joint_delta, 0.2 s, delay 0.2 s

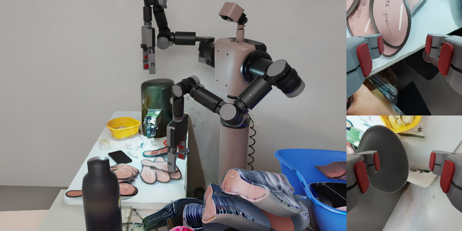R joints 1 66 -123 79 76 -147 -134, 344 -487 391, 0 0 -100, 0 -100 0, 106. L joints -133 -98 145 -78 -42 99 -15, 390 134 58, -6 -22 -97, -75 -63 19, 91. Camera 945 1617 889, -32 -88 -34, -94 34 0

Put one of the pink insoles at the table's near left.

R500500500500500500500501 L448450535506540533403501
